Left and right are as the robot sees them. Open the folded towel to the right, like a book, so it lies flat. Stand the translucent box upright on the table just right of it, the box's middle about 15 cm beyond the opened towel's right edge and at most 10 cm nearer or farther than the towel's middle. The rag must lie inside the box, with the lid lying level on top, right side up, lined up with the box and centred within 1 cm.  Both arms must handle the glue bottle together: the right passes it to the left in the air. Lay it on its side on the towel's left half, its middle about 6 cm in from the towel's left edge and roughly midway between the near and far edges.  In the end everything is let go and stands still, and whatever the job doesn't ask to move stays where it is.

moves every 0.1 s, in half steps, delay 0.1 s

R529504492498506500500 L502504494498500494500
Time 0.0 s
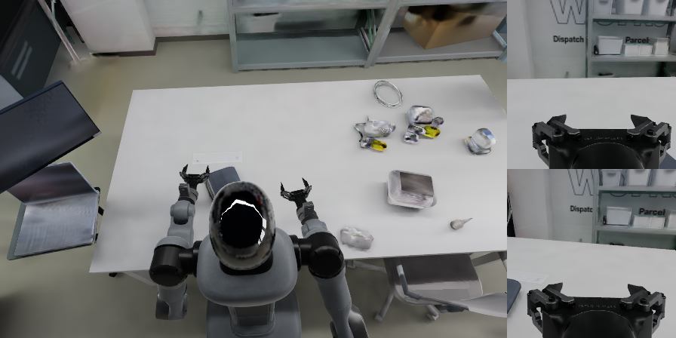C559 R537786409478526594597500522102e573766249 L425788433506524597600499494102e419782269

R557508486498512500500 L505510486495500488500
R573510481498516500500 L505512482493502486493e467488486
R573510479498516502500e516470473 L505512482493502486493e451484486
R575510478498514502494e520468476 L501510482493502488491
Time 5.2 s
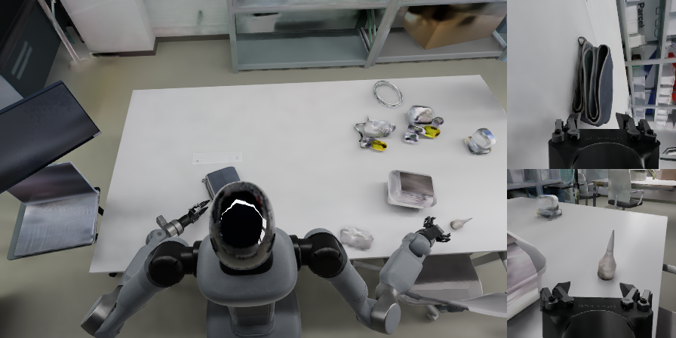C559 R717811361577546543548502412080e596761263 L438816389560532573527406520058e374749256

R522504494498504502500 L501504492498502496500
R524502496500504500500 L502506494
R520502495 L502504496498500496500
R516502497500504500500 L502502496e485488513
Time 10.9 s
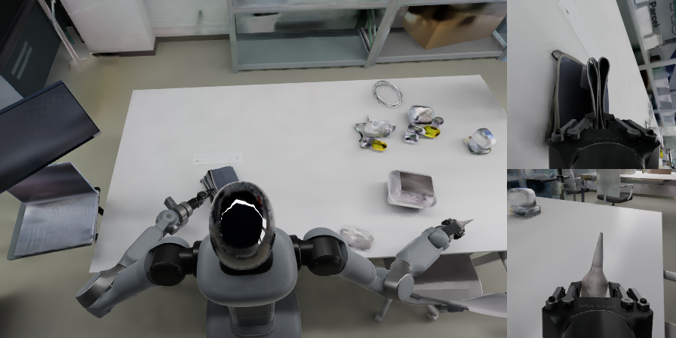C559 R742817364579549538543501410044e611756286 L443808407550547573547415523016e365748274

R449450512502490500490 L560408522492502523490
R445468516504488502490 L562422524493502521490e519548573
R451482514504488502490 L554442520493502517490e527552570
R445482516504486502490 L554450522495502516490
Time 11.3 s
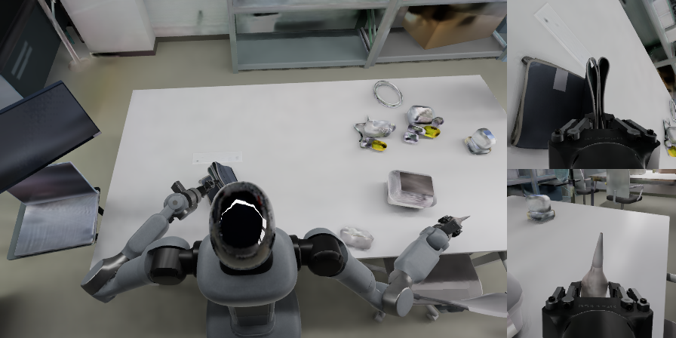C559 R732810365575550543548503412044e607756274 L452793410540560569560426530015e366751286

R433482519504484504490 L554458526493502519490
R425482520504484506490 L564464529491502519490
R427480519504484504490 L565470533491500521490
R427480519504482504490 L565482533491500521490
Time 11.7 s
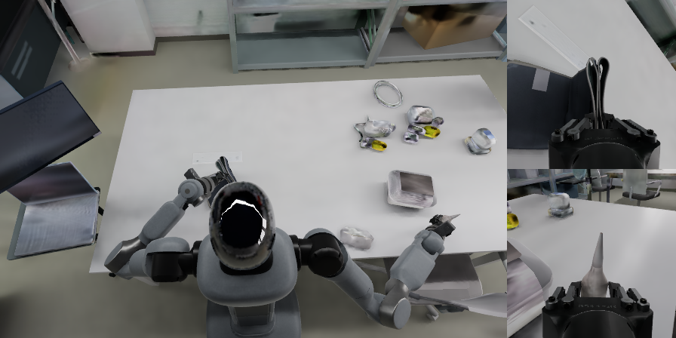C559 R719808367569551552556507418044e602756266 L463787415531570564570438534015e376762307

R425480518504482504490 L565490533491500521490
R425480518504484504490 L561500534491500519490
R425482520504484506490 L561504534491500519490e558480610
R425482520504482506490e491476461 L557512534491500519490e531440622
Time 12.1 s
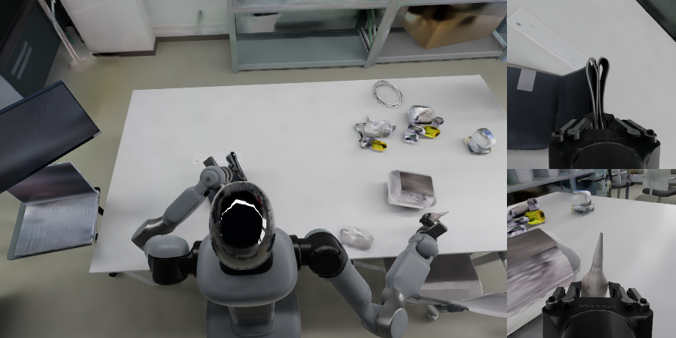C559 R704806370561552560565511425043e598755257 L476786421521578559578450538015e392765331

R425480518504482504490e493470460 L557516534491500521490
R425484516502484504490 L551524534490500523490
R423486518502484504490 L549526535490500525490e539382621
R423482520504482504490 L541532535490498525490e556390604
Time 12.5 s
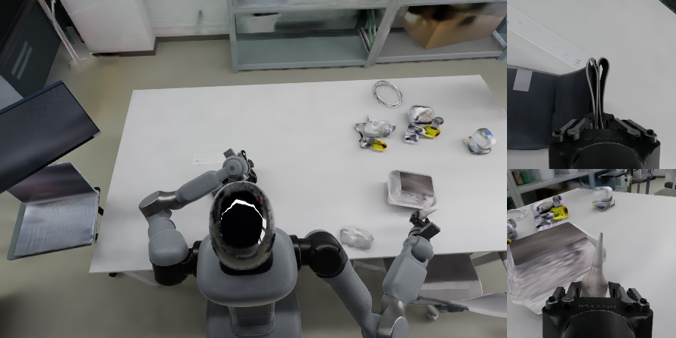C559 R690804372552553567572515433043e595751250 L488790426510584553584464541015e399750355

R423482520504482506490 L541534537492498525490
R425484518504484506490e498470472 L537542533492498525490
R425482520504484504490e502468472 L534548528490498525490e592442553
R421486520502482504490 L512526521493496517540e553446536
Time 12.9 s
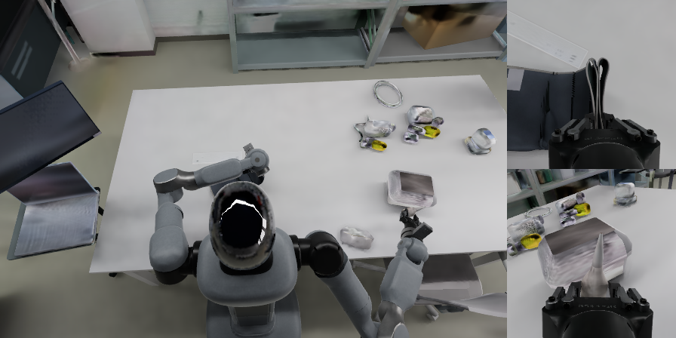C559 R675801374542553574578520441043e593748245 L498797431496589546589482542015e412735371

R422484524504482506490 L497500516498496506540
R423486522504482506490 L491486509500498502540
R421488522502482506490 L498480502500500500536e495456512
R422488524502482506490e505476488 L506482498512512501523e485448513
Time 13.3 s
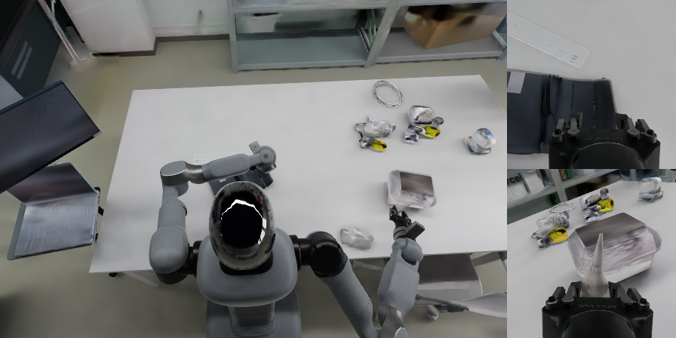C559 R661799378531552579584524451043e592744241 L499798433491589544589487544058e418728375

R422486526504482506490e507474489 L510484499526522504513
R424486526504482504490 L515498481527526506500
R422486526504482504490 L519494481526528504500e482470503
R422484528504482506490 L517494483526528504500e482462503
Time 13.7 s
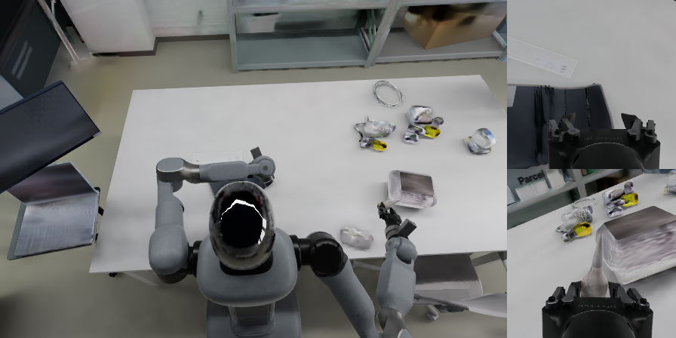C559 R646797381520552583588528462043e593740239 L501796432496581559594483529075e415721376

R424486528504484506490 L513492485528526504500
R424486528504484506490 L517494481526526504500
R420486528504482506490e518482503 L516496479524528504500
R422486530502482506490e523480506 L522492478526528504500
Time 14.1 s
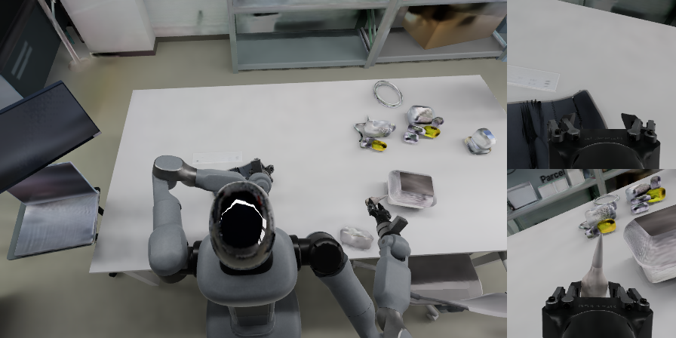C559 R632795386509550586590533472043e593739239 L505794430507568573598482507075e412717376

R422486530502482504490 L522494474526526504500
R422484530504482506490 L528494470524526504500
R422486532504482506490 L528492472524526504500
R424484534504482506490 L528492472526526504500
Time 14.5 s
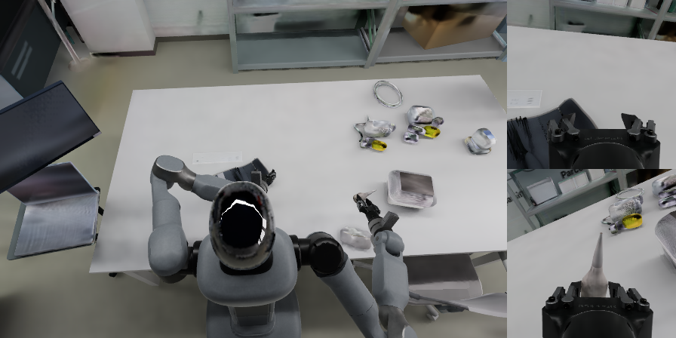C559 R618793390497549587591537483043e596737240 L510792426520553583598486486075e411717376

R422482534504482506490 L526494472526526504500
R424482534504482506490 L526494472524526504500e487526491
R422484536504482506490e530496526 L526492474524526504500e479536486
R422484536504482506490e532496530 L522500472524524504500
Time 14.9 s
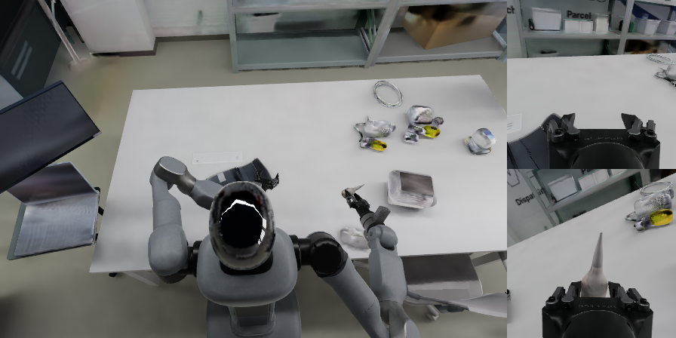C559 R604791396485546587591541494043e599738243 L516789421535536587594493465075e411718376

R424484536504482506490 L524498474524526504500
R427482537504482506490 L524498476524526504500e485524489
R425482538504482506490 L522494478526524504500e479530486
R424482536504482506490 L518500477527522506500
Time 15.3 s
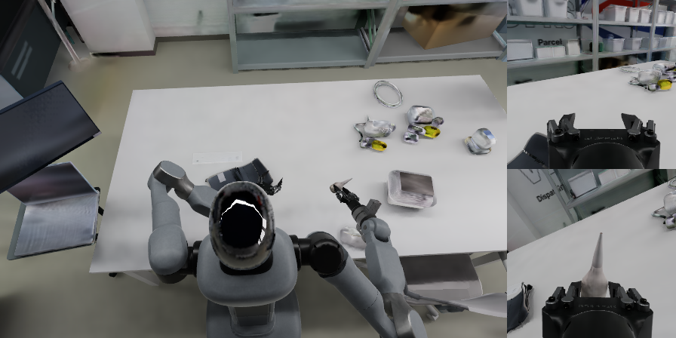C559 R591789402474544586590544505043e605738249 L522787416551521584585504448075e409722374

R424482534504482506490 L522498476527524506500
R426482535506482506490 L522498478526526504500e487512493
R424484536506482506490 L523496480526526504500e485514489
R428486535504482506490 L519500483525522506500
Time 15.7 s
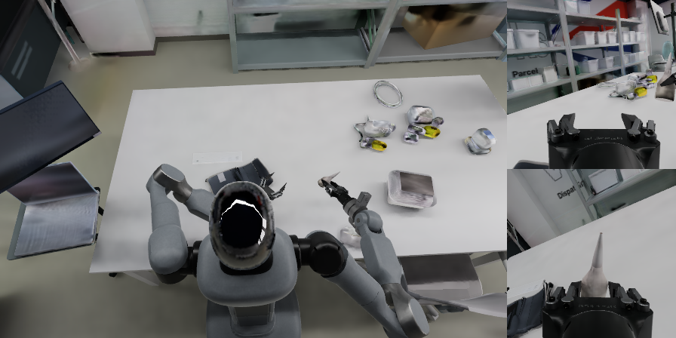C559 R577786409462540584587547517043e609741257 L528785410565506576574518435075e408725373

R428484533504482506490 L523496480527524506500
R430484533504484504490 L513498489516514503500
R428484533504484506490e526504558 Le487512491
R456488523502490504490e521498541 Le483514489
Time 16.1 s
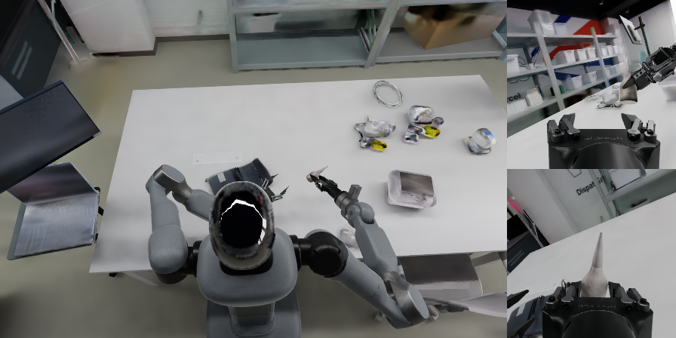C559 R563784415451536580582550527043e613743266 L531785407574498567565529429075e407726372

R463490519502490502490
R459492519502490502490
R455488521502488502490
R473492514502494502490
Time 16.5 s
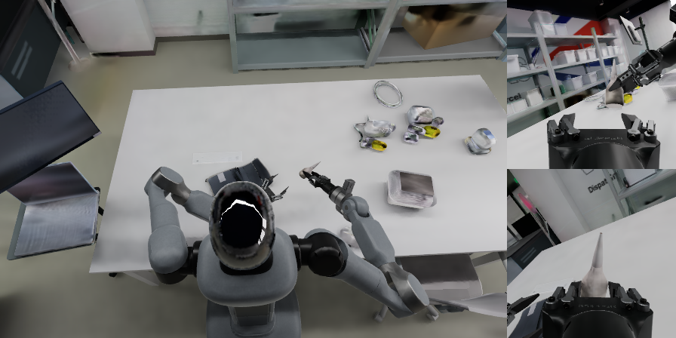C559 R555783418445534577579552533043e616744273 L531785407574498567565529430075e406728371

R479492512502494502490
R477494510502494502490
R479492512 Le489508493
R481492509502496500490 Le489508493
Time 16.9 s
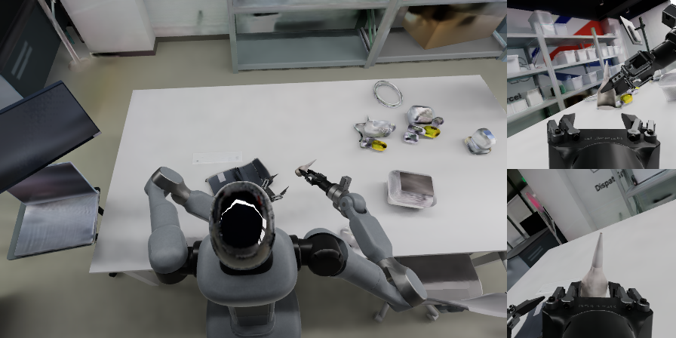C559 R551782421442533575577552536043e617745277 L531785407574498567565529430075e405728371

R483494509502496500490
R485494509502496500490
R484494507500494502490e509494519
R484494507e509494519
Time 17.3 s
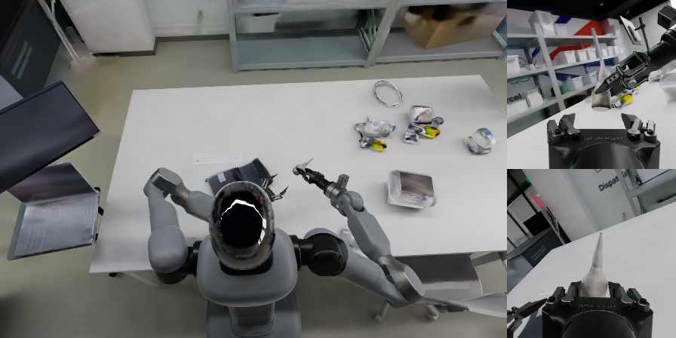C559 R548782422440532574576553538043e617746280 L531785407574498567565529430075e405729370

R490496507
R494496502
R498494502
R498494502
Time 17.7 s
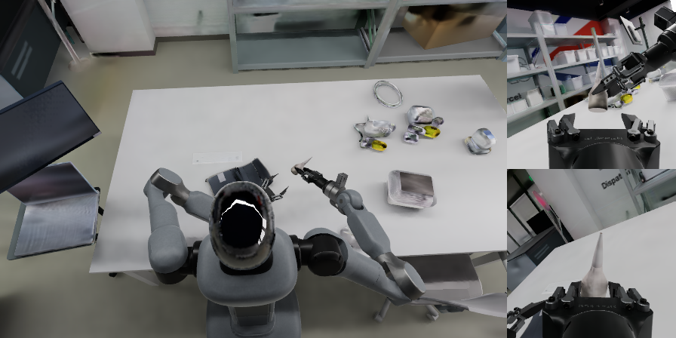C559 R546782423439532573575553539043e618746282 L531785407574498567565529430075e405729370

R498496502
R498496502
R498496502
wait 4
L522500520
L541500539
L548494547
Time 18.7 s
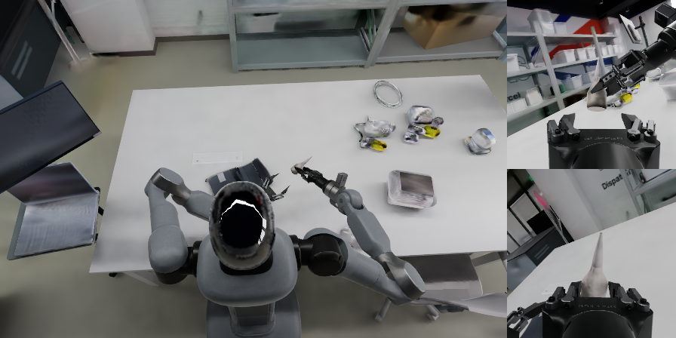C559 R546781423439532573575553540043e618746282 L534785409574499567565529429075e406729371

L537496541e518516501
L531496536e510520495
L516502521
L513500517
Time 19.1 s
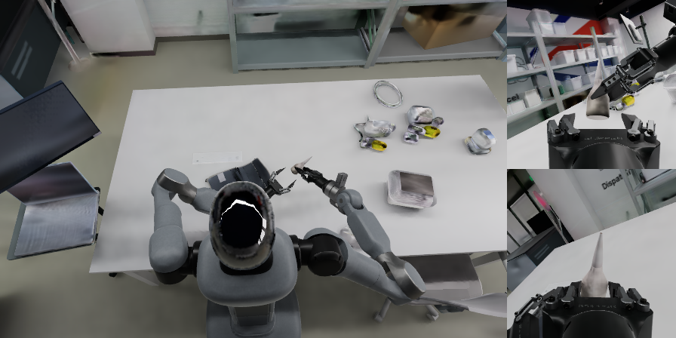C559 R546781423439532573575553540043e618746282 L541785416574498567565529429075e411732371

L515502515
L517498515
L511500511e497516492
L511500509e493520488
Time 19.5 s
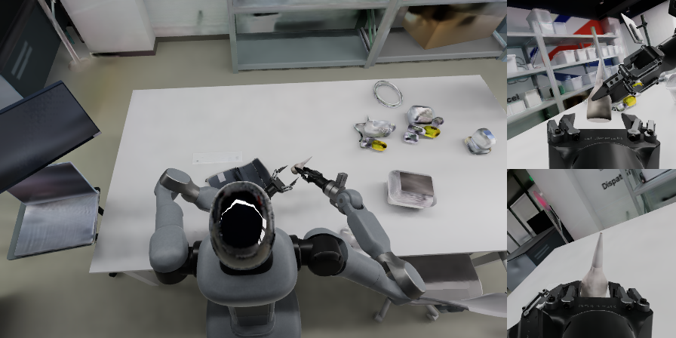C559 R546781423439532573575553540043e618746282 L544785419574498567565529429075e413733372

L507502512
L509498513
L513500511
L511500507
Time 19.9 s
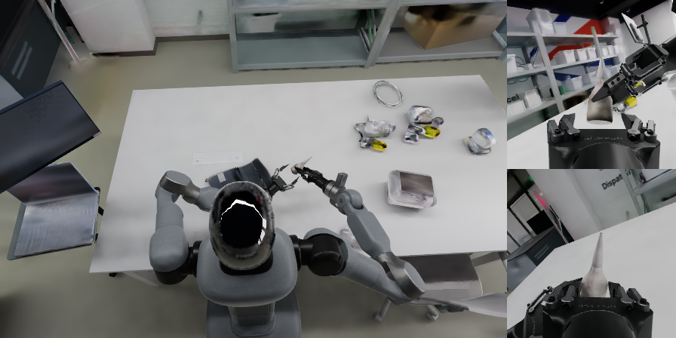C559 R546781423439532573575553540043e618746282 L546785421574498567565529430075e412735370

L504500504500500500460e495512492
L502500502500500500460e493512492
L498500502500500500460
L500500502500500500460
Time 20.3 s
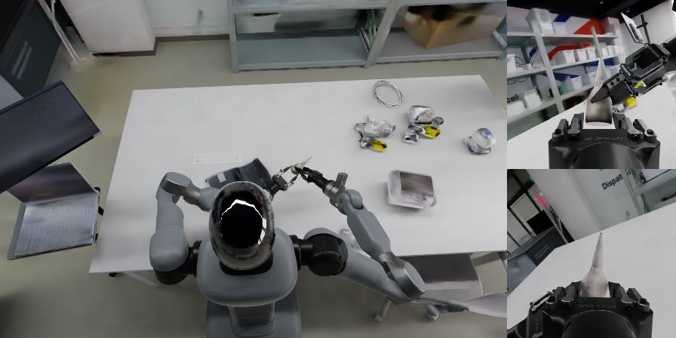C559 R546781423439531573575553540043e618746282 L547785421574498567565529429044e413737370

L498500502500500500460
L498500502500500500461
L500500502500500500461
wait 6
R500500498500500500533
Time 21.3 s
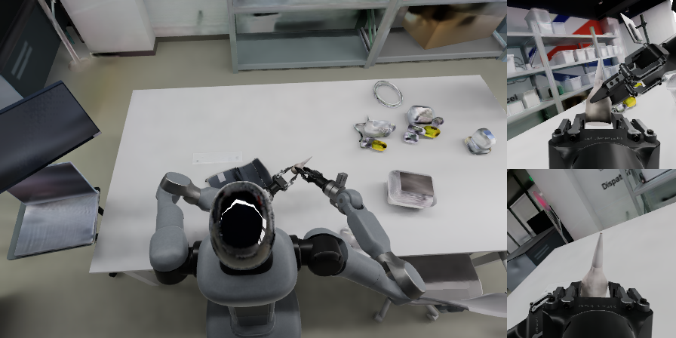C559 R546781423439531573575553540043e618746282 L547785421574498567564529429041e413737370

R502498498500500500533
R505496492500500500529
R509496489500500500511 L502496498
R524486470 L502496498e491512491
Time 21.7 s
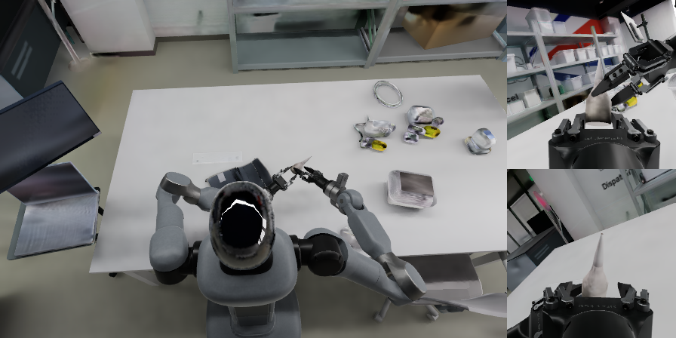C559 R547781422439532573575553540074e618744281 L547785422574498567565529429041e413737370

R537476455 Le491516489
R549478452500502498500 L500504496
R555482454498506500500 L502502496
R563494463492518501500 L472506496490492501490
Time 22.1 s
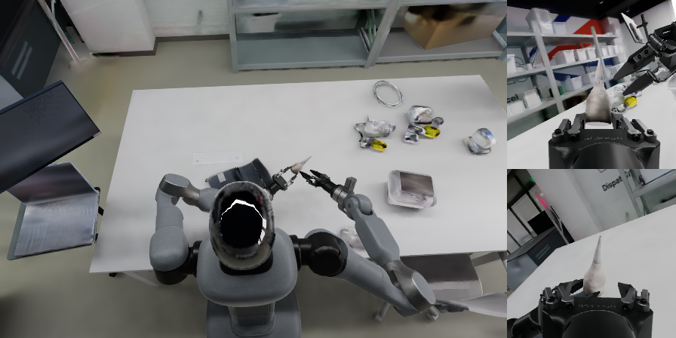C559 R554776414440531573575553539074e618739272 L547785422574498567565529429041e411738369

R570504471488530501500 L441510494482486503490
R570506477488532501500 L427510489478484504490
R568506477488532501500e476484446 L431504489478484504490e440506470
R571506479488532501500e483478453 L435502489478484504490e441510466
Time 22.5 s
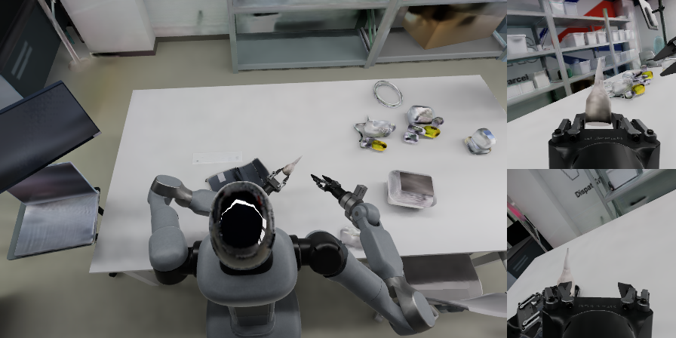C559 R568777409454537581581556520074e613738259 L535788422567509574571522433041e403737366

R569508479486532501500 L431508489478482502490
R571508479486532501500 L433506489478482502490
R569506479488532501500 L431508489478484504490
R571508479488532501500e486484471 L433504489478484504490
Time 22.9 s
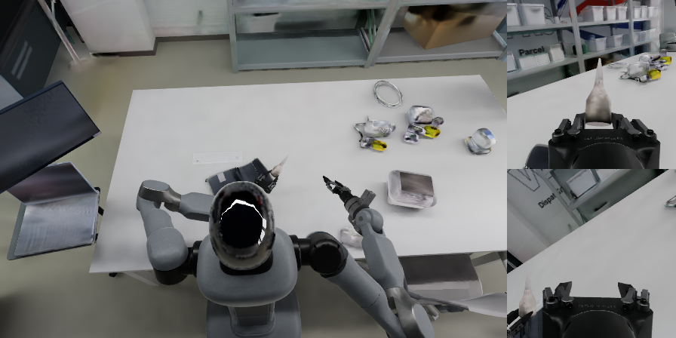C559 R583779405473545585582557496074e608735251 L520791420557523579579514440041e393737361

R569508479488530501500e494478478 L429504493480484503490e453498467
R571508479488530499500 L433502491480484503490e455502465
R571506479488532501500 L429508491478482504490
R571506479488532501500 L433504491478484504490
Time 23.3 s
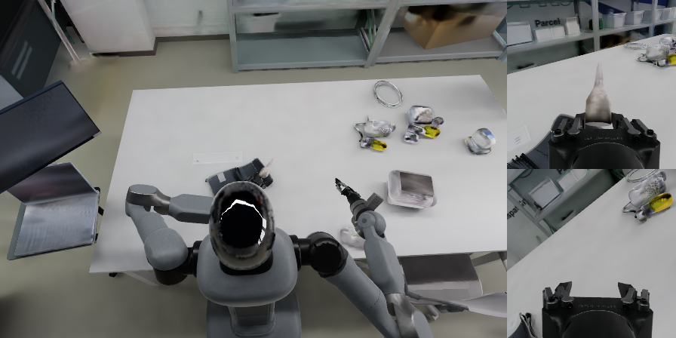C559 R597781401492553585578556472074e606734247 L505793418545538581585508448041e384735355

R571506481488532501500e498498496 L429504493480484503490
R571504483490532501500e502500502 L429502495482482503490
R571506481488530499500 L429506493480482503490e465496466
R569506481488530501500 L431504495480484503490e465496464
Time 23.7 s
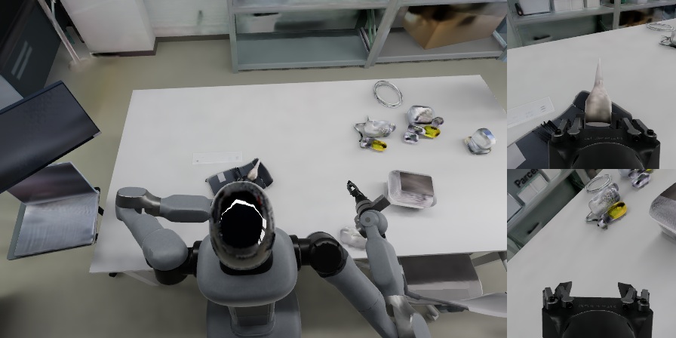C559 R612783397511560579569553450074e605734247 L491796417534552579591503459041e377732350

R569502483490532501500 L429506495480484503490
R571504483488532499494 L429506495480484503490
R573504483488532501494 L428506497480482503490
R573504485488532501492 L430510499480482505490
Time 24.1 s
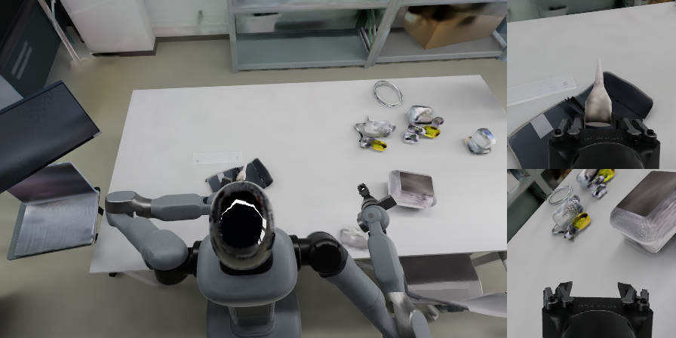C559 R626784393527567569555548431072e607736250 L476799415523565572595500470041e371729345

R575506482488532501495 L432516499480484505490
R573506483488530499493e517516537 L432524499482484503490e480500471
R573508481488532499494e517514539 L430530501484484503490e482504469
R571508483488532501492 L434540497482486503490
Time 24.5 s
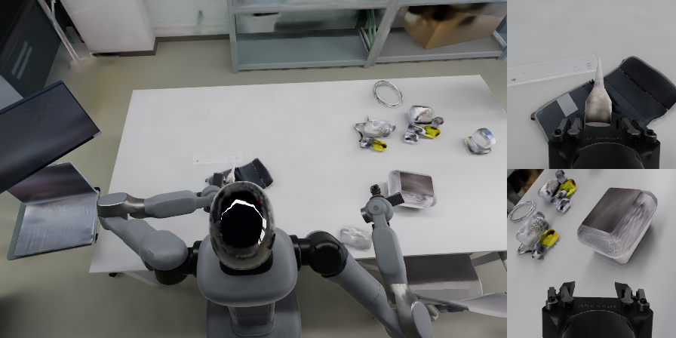C559 R641786389542573554537541417063e610738257 L463803413513575564598499481041e367727341

R571508483488530501495 L436540501482486505490
R573508483488532501493 L438542501484486505490
R571510481488532501495 L438544501484486505490
R571508481488532501492 L452542500488488503490
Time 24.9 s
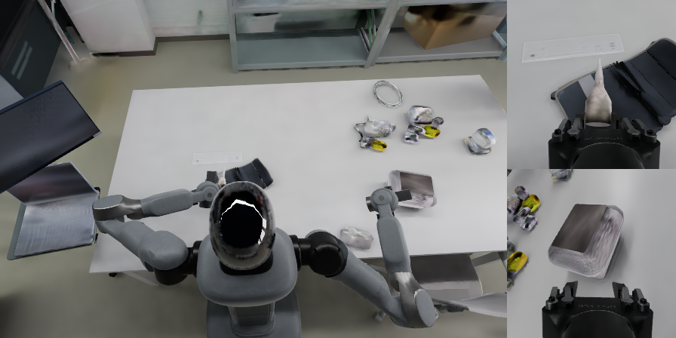C559 R655787385552577537517533407055e616738266 L451812412505583555600500491040e365727338

R573510479488532501495e542456549 L472536504494494502490
R575510480488532501492e544444553 L488534501
R576510474484532499495 L496534500e503522490
R574512472484532501492 L498520500500500498526e501518490
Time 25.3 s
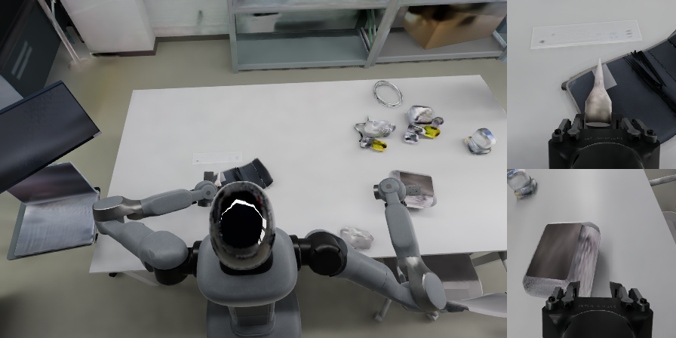C559 R669789381557580519496526403047e623730276 L446819412501586552600501495041e365728337

R575508478486532501495 L500506500500500498526
R549504486492520501500e525446540 L496504496498500500523
R522500492498508498500e515456515 L496498500500500500508
R506500494 L496468496
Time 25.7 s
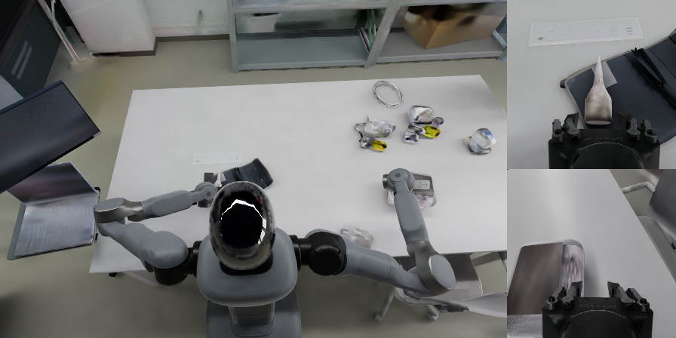C559 R679790378558581503479519404041e628722285 L446820412502586551600500495064e365729336

R502502496 L497440492
L502430494
Re506476504 L502456496
Re506472504 L500466496
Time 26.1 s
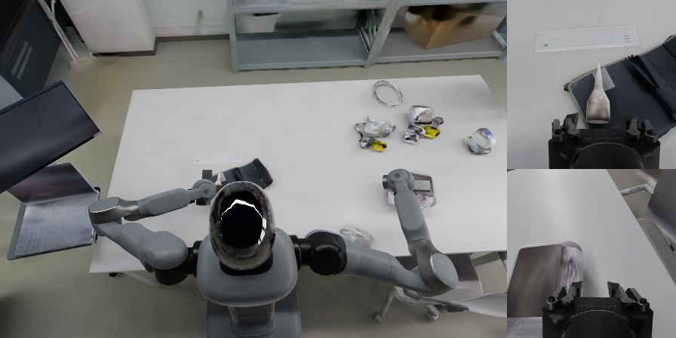C559 R680790378559581503479519404041e629720285 L446811410502586551600500495065e363726335

L498468494
L500464498
L498472498
Re504476504 L498476500
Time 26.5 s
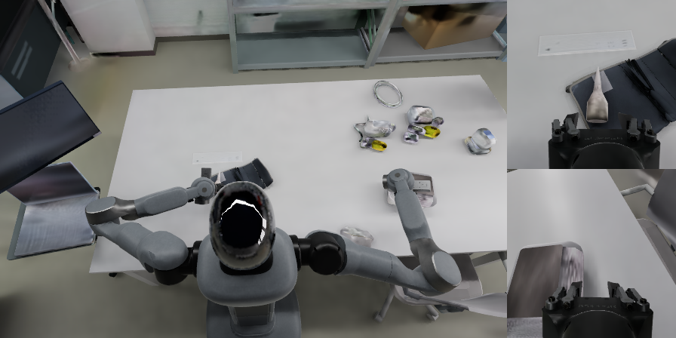C559 R680790378559581503479519404041e630717285 L446805409502586551600500495065e362724335

Re506474506 L498480500
L498482500
L496484500
L496482500
